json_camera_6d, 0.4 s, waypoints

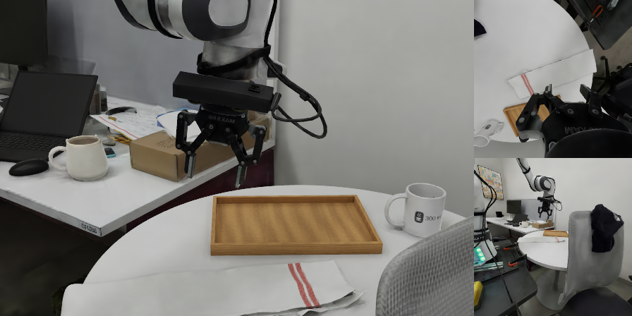R -36 33 832, -15 94 32, -98 -19 11, 69. Camera 573, 0 -93 -36
{"arm": {"position": [-0.036, 0.033, 0.832], "rotation": [-0.163, 0.291, -0.943, -0.975, -0.192, 0.109], "gripper": 0.069}}

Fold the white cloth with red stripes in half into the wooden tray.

{"arm": {"position": [0.069, 0.086, 0.883], "rotation": [0.049, 0.335, -0.941, -0.995, -0.070, -0.077], "gripper": 0.063}}
